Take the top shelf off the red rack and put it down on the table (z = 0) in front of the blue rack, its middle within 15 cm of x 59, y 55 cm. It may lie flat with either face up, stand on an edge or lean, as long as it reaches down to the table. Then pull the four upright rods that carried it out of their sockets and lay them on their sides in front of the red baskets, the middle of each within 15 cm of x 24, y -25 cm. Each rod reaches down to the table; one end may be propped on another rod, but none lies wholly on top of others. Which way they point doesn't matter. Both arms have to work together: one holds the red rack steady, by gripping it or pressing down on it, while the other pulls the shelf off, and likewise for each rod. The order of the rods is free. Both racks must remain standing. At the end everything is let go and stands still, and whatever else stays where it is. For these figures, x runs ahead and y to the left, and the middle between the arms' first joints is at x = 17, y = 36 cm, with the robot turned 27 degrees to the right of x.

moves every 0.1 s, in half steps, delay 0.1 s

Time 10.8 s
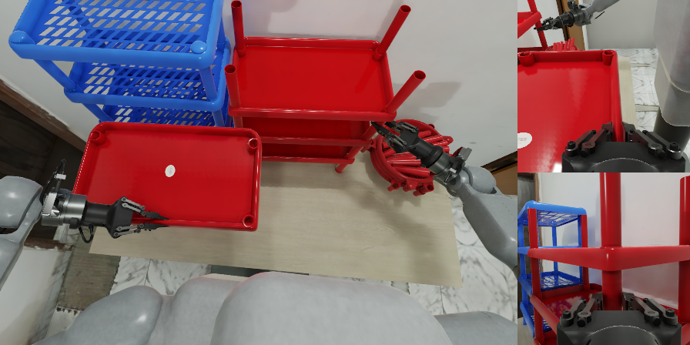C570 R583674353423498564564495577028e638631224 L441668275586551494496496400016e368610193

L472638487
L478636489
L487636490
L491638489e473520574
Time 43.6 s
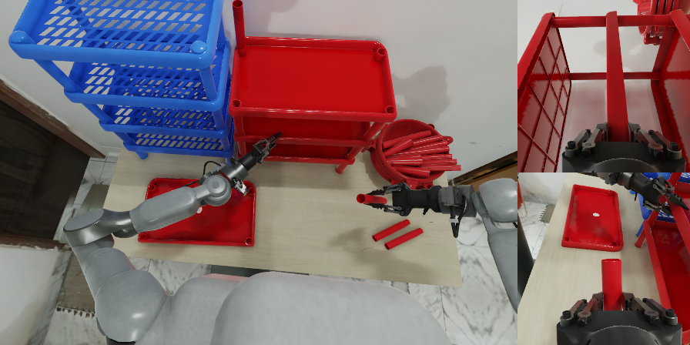C570 R584704294439578515495477597027e636635194 L517700354577506563499600492029e385681267

R567626475495480460490 L494528499
R567626475495480460490 L494528499
R567628473493480461490 L494528499
R565628474493480459490 L494528499
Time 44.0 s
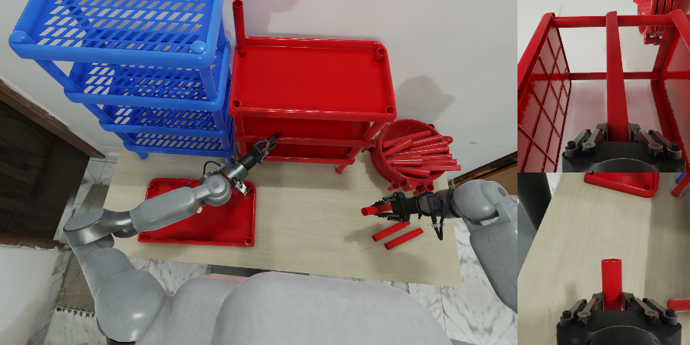C570 R598726291460591508479482596027e637634199 L517700354577506563499600492029e385681267

R565628474495480458490 L494528499
R563626470495478460490 L494528499
R549622470494482469490 L494528499
R537616475493486475490 L494528499
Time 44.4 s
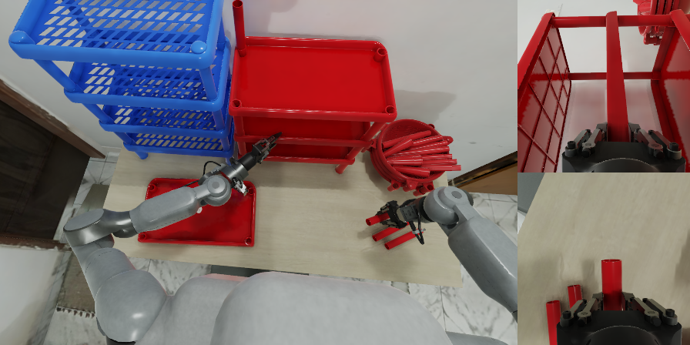C570 R615752288491600503461493592027e638635208 L517700354577506563499600492029e385681267

R524604479494490485490 L494528499
R508594485495494493490 L494528499
R504574487 L494528499
R500560488 L494528499
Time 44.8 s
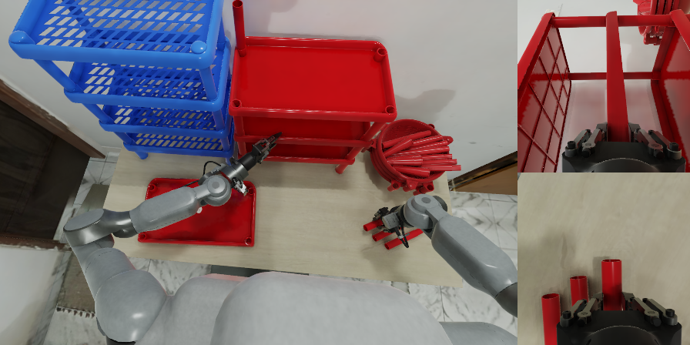C570 R618769286498600501457498590027e638636217 L517700354577506563499600492029e385681267

R501532492498500500514 L494528499
R501514492498500500514 L494528499
R499504496498500500513 L494528499
R499504494 L494528499
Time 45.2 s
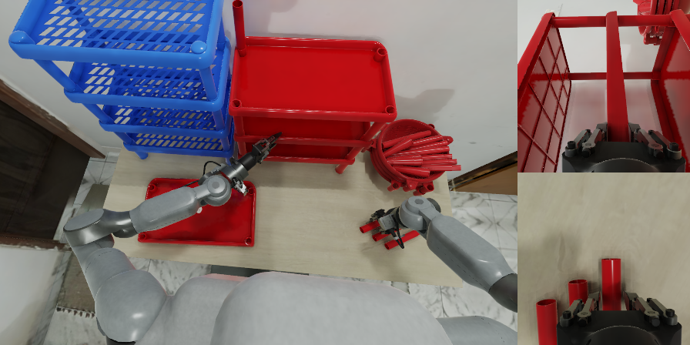C570 R619773286498600501457498590039e638638220 L517700354577506563499600492029e385681267

R499504494 L494528499
R501502494 L494528499
R499502494 L494528499
R499502496 L494528499
L494528499
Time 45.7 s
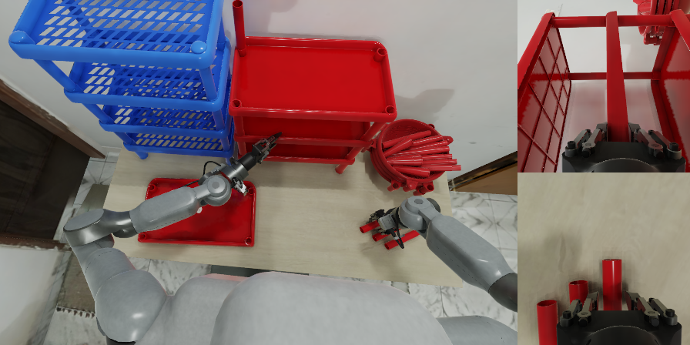C570 R619773285498600500457499590040e638637220 L517700354577506563499600492029e385681267

L494528499
L494528499
R500480500 L494528499
R500458500 L494528499
R495416511502502504500 L494528499
R488386514505504507500 L494528499
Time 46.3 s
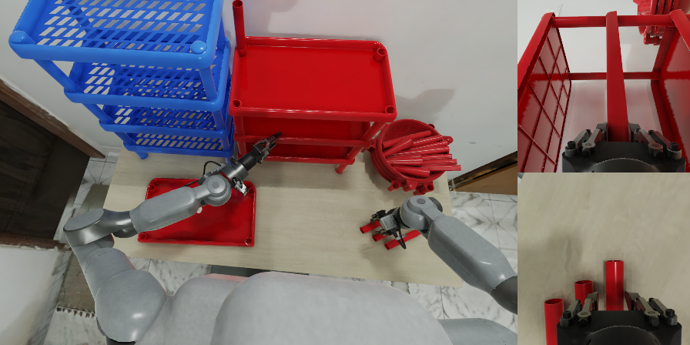C570 R618768284498600498457501590040e638637217 L517700354577506563499600492029e385681267

R469368528507514523500 L494528499
R452364532508522535500 L494528499
R452362538509526539500 L494528499
R448364535509524539500 L494528499
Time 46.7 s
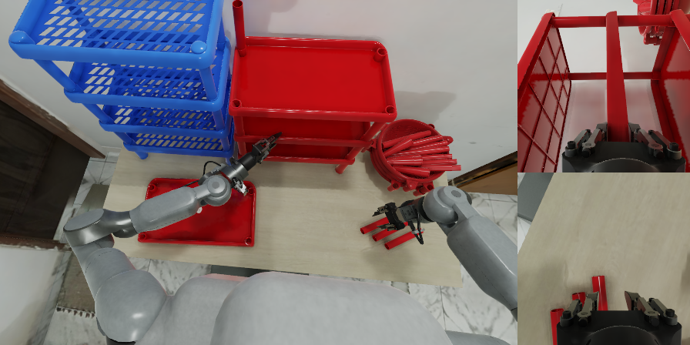C570 R607741287475597501469491595040e638634205 L517700354577506563499600492029e385681267

R450366539509526539506 L494528499
R450366537507526539506 L494528499
R452366534507526539507 L494528499
R450366535509526539500 L494528499
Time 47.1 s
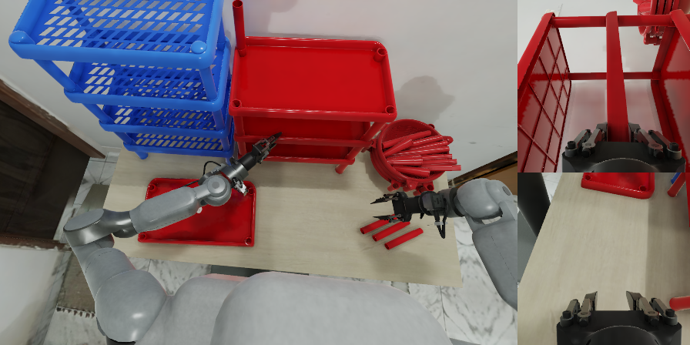C570 R593716293449585511491482598046e637635197 L517700354577506563499600492029e385681267

R448368535507524539500 L494528499
R444370533507524539500 L494528499
R441374540507524539500 L494528499
R437376544509524539500 L494528499
